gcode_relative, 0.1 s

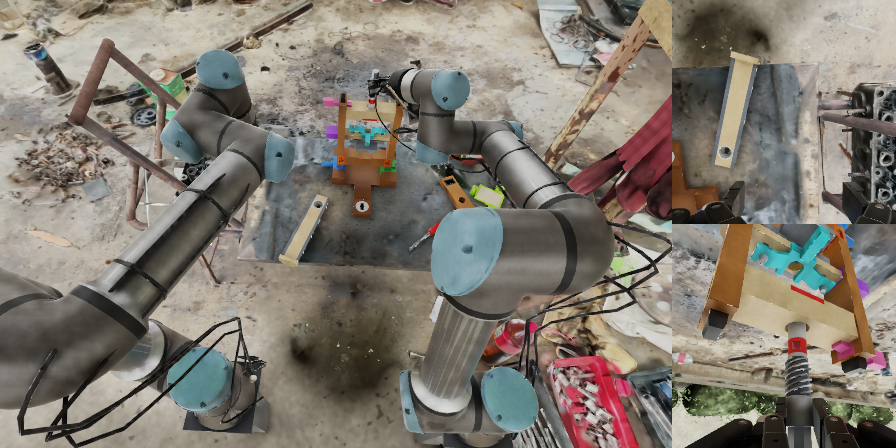R 738 -26 368, 73 44 -52, -52 86 0, 24. L 489 270 305, 20 0 -98, 5 100 1, 81. Camera -135 47 1015, 54 1 -84, 6 -100 2

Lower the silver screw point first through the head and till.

T1 G91 G1 X0.0 Y0.0 Z-0.9 A0.0 B0.0 C0.0 S0.0
